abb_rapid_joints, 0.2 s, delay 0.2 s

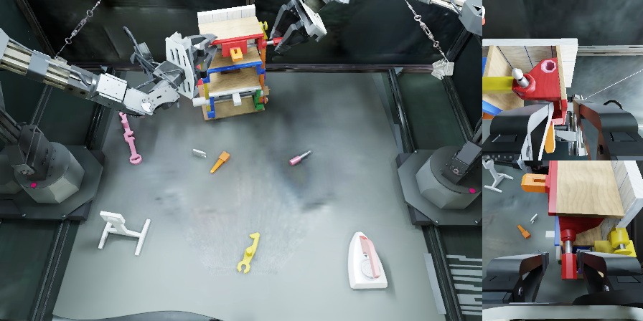R joints -49 7 1 44 65 -75, 258 -62 246, -18 69 -70, 97 24 -2, 31. L joints 7 -4 43 117 61 134, 213 82 280, 85 -53 2, -2 1 100, 21. Camera -428 0 810, 54 2 -84, 2 -100 -1
T_ROB_R: MoveAbsJ [-49.4,7.3,1.0,44.5,64.6,-75.5], vmax, fine, tool0;
T_ROB_R: g_MoveTo 31.2;
T_ROB_L: MoveAbsJ [6.9,-4.1,43.1,117.1,61.4,134.2], vmax, fine, tool0;
T_ROB_L: g_MoveTo 20.9;

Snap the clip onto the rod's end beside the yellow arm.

T_ROB_R: MoveAbsJ [-50.1,7.3,1.0,44.4,64.8,-75.6], vmax, fine, tool0;
T_ROB_R: g_MoveTo 31.7;
T_ROB_L: MoveAbsJ [6.9,-4.1,43.1,117.1,61.5,134.2], vmax, fine, tool0;
T_ROB_L: g_MoveTo 21.7;
